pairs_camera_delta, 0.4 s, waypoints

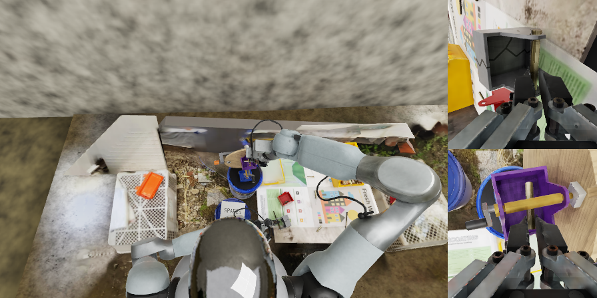R 129 52 1090, -29 24 93, 4 -97 26, 7. L 269 365 1197, 80 5 60, -54 49 68, 7. Camera 1267, -2 -44 -90

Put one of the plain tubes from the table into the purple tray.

R: position x=+0 y=-1 z=+5 rotation rx=+0.4 ry=+0.3 rz=-0.1 grip=-7 | L: position x=+0 y=+0 z=+0 rotation rx=+0.0 ry=+0.0 rz=-0.1 grip=-7
